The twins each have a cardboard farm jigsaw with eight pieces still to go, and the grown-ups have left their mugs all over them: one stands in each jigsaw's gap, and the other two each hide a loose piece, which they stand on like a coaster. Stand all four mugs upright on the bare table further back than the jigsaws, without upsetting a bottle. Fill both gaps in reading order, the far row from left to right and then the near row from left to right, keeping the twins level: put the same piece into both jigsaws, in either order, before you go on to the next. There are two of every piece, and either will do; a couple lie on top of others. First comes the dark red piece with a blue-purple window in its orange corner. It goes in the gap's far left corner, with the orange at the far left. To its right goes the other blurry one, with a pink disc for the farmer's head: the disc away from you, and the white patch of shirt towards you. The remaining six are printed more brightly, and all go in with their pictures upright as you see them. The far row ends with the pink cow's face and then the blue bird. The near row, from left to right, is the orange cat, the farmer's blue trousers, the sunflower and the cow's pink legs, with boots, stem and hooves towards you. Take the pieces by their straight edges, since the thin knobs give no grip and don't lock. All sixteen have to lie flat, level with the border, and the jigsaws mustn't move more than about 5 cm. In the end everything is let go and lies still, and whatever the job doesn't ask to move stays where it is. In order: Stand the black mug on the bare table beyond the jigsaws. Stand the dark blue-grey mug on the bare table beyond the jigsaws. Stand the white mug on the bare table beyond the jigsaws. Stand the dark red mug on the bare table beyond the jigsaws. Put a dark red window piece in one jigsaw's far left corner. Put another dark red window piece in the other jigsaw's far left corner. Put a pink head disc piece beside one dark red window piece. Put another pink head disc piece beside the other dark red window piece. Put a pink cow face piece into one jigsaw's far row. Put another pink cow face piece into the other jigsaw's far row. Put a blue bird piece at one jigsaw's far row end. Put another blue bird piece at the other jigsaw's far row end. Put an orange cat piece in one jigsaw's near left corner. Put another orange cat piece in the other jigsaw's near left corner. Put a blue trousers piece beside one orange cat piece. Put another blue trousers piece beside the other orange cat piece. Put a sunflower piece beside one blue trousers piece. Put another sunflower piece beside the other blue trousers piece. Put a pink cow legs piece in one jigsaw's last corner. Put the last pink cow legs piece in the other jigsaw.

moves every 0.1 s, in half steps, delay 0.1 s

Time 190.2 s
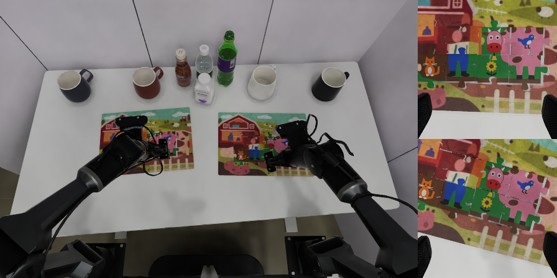C567 R556688317491593535596500527099 L452688318495593537599501511099

done
